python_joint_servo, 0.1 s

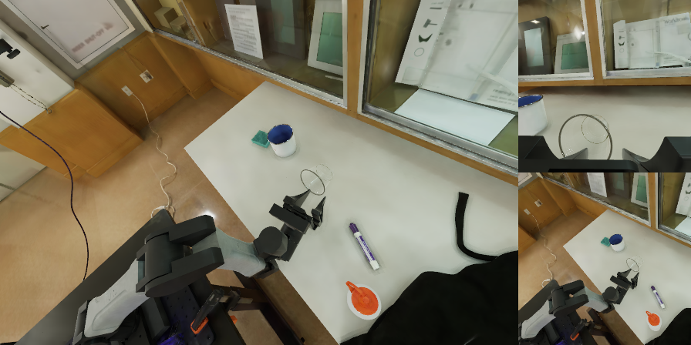R joints -21 160 78 87 -32 7, 575 -116 60, 98 19 8, 20 -98 -8, 46. Camera 409 -328 617, 17 60 -79, 70 -64 -33
arm.servo_j([-0.360, 2.798, 1.363, 1.527, -0.554, 0.130])
arm.gripper.move(0.046)

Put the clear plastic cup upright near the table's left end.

arm.servo_j([-0.375, 2.838, 1.400, 1.526, -0.577, 0.109])
